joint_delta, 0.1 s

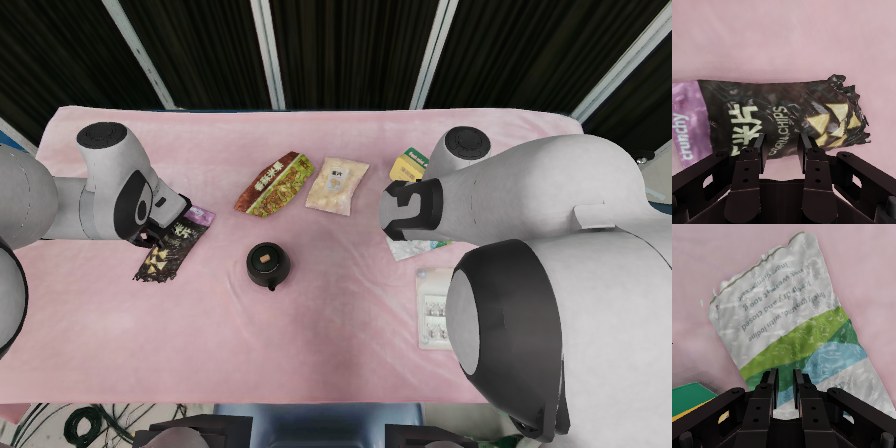R joints 12 25 -9 -133 4 162 53, 535 -236 28, 7 -4 -100, -99 13 -8, 14. L joints 6 18 6 -139 9 151 75, 449 358 39, -13 8 -99, -89 43 15, 28. Camera 155 -34 851, 39 1 -92, 5 -100 1

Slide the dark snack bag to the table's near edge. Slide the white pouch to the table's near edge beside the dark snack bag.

R537512501466496515524501 L504491503456509516512501
